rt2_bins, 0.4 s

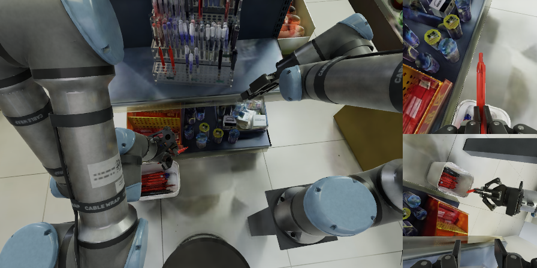R 353 -217 659, -4 75 -66, -36 61 71, 43. L 286 56 416, 15 -34 -93, -96 -26 -6, 8. Camera -21 -15 1250, 41 -6 -91, -15 -99 0

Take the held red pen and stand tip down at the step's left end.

0 128 128 128 128 128 128 127 138 60 188 91 120 151 255
